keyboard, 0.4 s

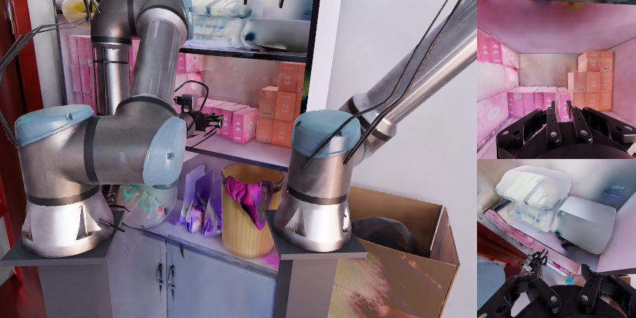R 58 -77 952, -7 85 52, 100 3 9, 88. L -60 261 1100, 47 4 88, 88 -1 -47, 28. Camera 373, 2 35 94, 100 -5 0

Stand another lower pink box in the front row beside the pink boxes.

L> d46 f39 w48 q2 z27
